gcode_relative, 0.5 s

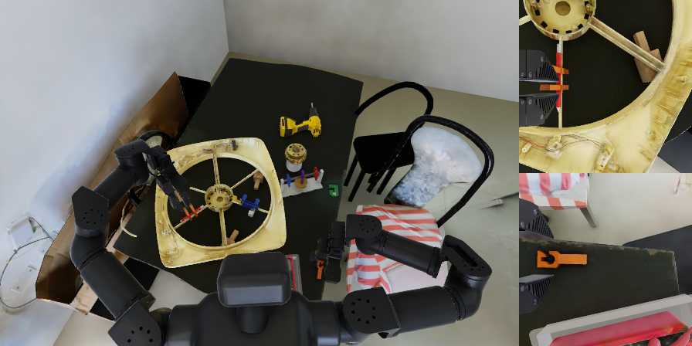R 254 -258 45, 0 0 -100, 25 97 0, 44. L 469 271 152, -17 -14 -98, -62 79 0, 15. Camera -105 -22 1185, 57 -1 -82, -4 -100 -2

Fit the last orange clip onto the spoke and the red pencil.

T1 G91 G1 X-0.3 Y0.3 Z-12.7 A0.0 B0.0 C0.0 S46.0
T2 G91 G1 X0.0 Y0.0 Z0.0 A0.0 B0.0 C0.0 S13.9
